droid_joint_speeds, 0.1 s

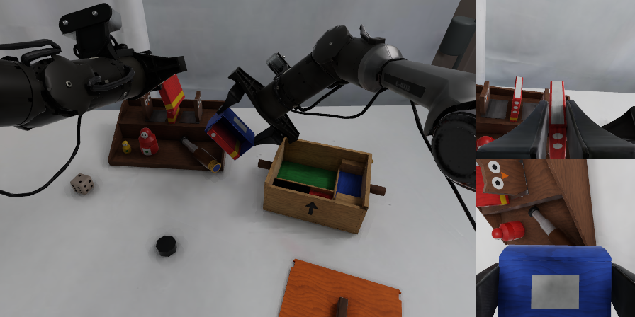R joints 1 139 -120 43 55 17, 514 -5 119, 23 66 -71, -22 -67 -70, 81. L joints -14 100 -65 -26 -11 6, 493 128 243, 90 -26 -35, -16 -95 28, 14. Camera 16 -10 485, 74 1 -67, 1 -100 -1

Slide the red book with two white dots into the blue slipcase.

[0.00, 0.00, 0.00, 0.00, 0.00, 0.00, 0.60, -0.51, -0.11, 0.43, -0.71, -0.11, -0.55, 1.00]
